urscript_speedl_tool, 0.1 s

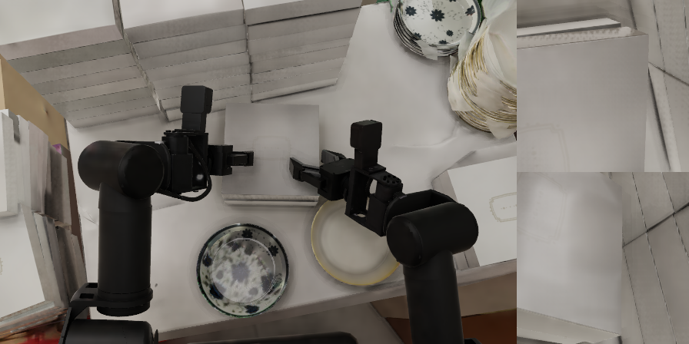R 100 896 282, -53 63 57, 85 41 34, 73. L -50 896 290, 40 86 32, 91 -36 -18, 69. Camera 987, 0 96 28, 100 0 0

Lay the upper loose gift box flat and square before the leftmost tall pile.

speedl(in_tool([-0.017, -0.019, 0.022, 0.02, 0.00, -0.03]), a=5) # right
rq_move(82) # right
speedl(in_tool([-0.025, 0.017, 0.046, -0.03, -0.06, -0.03]), a=5) # left
rq_move(92) # left
